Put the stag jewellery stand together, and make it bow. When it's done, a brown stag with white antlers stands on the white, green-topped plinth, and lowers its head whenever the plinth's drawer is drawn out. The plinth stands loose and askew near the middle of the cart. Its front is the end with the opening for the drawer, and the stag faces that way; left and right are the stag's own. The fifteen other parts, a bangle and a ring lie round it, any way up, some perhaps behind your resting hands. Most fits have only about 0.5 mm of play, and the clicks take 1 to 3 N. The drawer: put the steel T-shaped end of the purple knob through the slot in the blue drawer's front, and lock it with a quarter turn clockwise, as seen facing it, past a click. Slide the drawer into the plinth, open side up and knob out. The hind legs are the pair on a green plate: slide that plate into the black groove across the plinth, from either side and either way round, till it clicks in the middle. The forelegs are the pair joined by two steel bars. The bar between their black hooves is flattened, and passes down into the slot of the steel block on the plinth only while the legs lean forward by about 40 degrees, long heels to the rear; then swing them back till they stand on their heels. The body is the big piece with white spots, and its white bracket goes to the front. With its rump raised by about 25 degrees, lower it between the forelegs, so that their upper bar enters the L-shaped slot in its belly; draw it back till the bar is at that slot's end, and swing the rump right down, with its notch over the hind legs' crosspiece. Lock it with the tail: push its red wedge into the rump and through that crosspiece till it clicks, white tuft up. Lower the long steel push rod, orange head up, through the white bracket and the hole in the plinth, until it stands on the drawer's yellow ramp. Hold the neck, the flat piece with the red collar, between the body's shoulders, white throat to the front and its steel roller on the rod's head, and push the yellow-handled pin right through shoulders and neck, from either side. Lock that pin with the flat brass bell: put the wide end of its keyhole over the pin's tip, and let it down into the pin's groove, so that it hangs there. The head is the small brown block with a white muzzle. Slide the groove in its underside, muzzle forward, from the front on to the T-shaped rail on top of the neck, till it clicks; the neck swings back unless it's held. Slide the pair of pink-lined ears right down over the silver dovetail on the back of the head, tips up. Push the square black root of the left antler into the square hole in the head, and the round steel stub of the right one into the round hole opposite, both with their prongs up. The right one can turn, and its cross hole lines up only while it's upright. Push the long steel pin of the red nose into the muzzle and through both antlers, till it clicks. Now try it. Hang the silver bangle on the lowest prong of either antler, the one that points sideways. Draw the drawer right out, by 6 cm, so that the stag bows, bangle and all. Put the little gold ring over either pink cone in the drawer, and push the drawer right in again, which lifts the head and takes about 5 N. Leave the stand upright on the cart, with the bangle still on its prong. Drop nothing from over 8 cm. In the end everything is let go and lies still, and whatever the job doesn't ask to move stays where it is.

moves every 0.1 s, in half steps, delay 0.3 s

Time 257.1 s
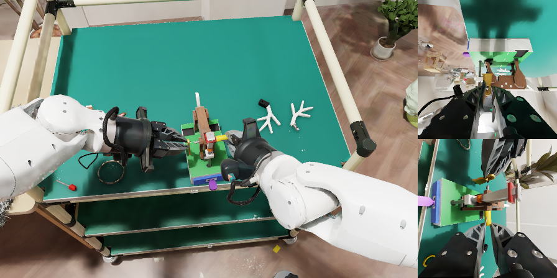C560 R508657344459553574491416554012e601601255 L489655338585551517480500598011e417581262

hold
hold
hold
hold
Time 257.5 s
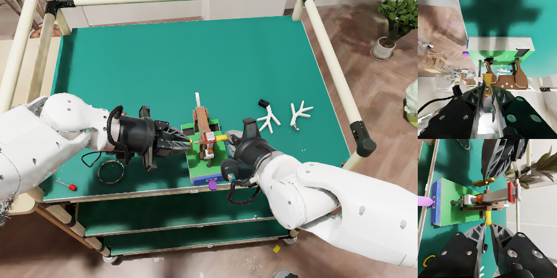C560 R508657344459553574491416554012e601601255 L490655339584551516481500598011e419581263

hold
L502498500
L506498500
L510500501
L516502501
L516502501
L510502501
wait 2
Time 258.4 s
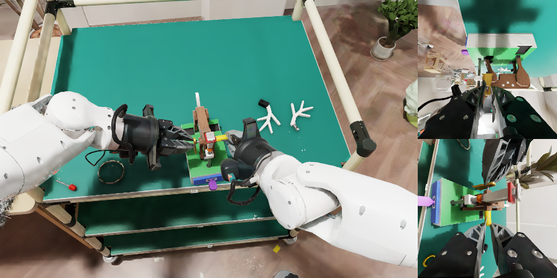C560 R508657344459553574491416554012e601601255 L492654339584551516481500598011e420581264

hold
L502500500
L504500500
L506500500
L506500500
L504500500
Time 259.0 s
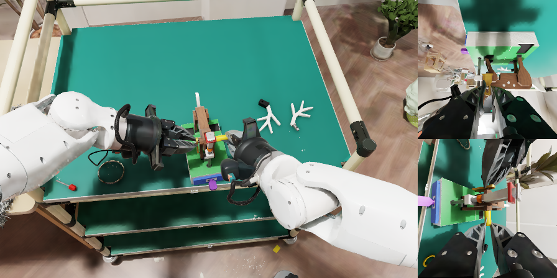C560 R508657344459553574491416554012e601601255 L493655339584551516481500598011e420581264

hold
hold
hold
L500502500
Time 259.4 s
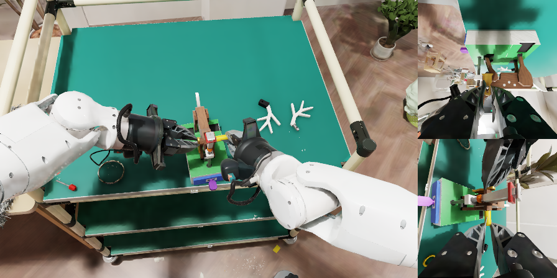C560 R508657344459553574491416554012e601601255 L494654339584551516481500598011e421582264

L500504500
L500504500500500500514
L500502500500500500508
L500502500500500500505
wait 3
